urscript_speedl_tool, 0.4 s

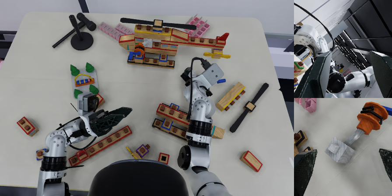R 181 629 364, 26 65 71, 68 40 -62, 81. L -57 480 176, 87 -47 16, -29 -74 -61, 49. Camera 700, 0 91 42, 100 0 0

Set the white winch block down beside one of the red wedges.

speedl(in_tool([0.004, -0.012, 0.024, -0.20, 0.04, 0.19]), a=5) # right
rq_move(1) # right
speedl(in_tool([0.000, 0.000, 0.000, 0.00, 0.00, 0.00]), a=5) # left
rq_move(101) # left
